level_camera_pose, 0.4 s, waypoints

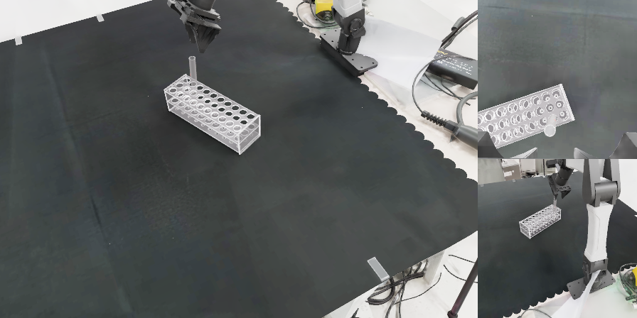R -114 582 833, -47 84 -28, -51 0 86, 43. Camera 762, -2 78 63, 100 3 0
R471646458453584472449500586043

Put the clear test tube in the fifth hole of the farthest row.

R467659454454584472449501586044
